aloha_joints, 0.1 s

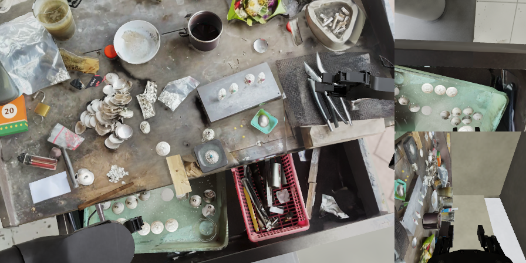R joints 56 68 -101 -70 -57 -41 -69, 403 -258 287, 36 93 0, 0 0 100, 40. L joints -89 47 135 -124 37 7 -53, 269 176 126, 18 -1 -98, -5 100 -1, 29. Camera 179 44 1116, 23 -6 -97, -26 -96 0
[-1.557, 0.814, 2.359, -2.158, 0.650, 0.125, -0.932, 0.41, 0.971, 1.187, -1.758, -1.229, -0.991, -0.714, -1.200, 0.56]

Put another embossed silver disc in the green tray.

[-1.473, 0.781, 2.357, -2.088, 0.677, 0.142, -0.897, 0.00, 0.971, 1.187, -1.758, -1.229, -0.991, -0.714, -1.200, 0.57]
